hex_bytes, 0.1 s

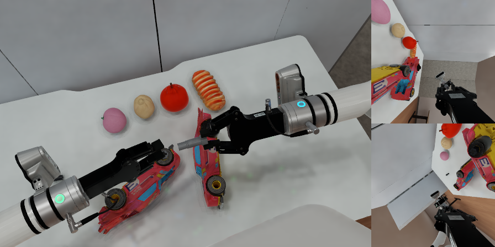R 39 472 207, -97 12 -22, 23 77 -59, 20. L -53 484 188, 84 9 53, 4 -99 11, 31. Camera 748, 0 89 45, 100 0 0

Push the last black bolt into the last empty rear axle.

8078227F779284E740FFF85478679A8AF84A791776
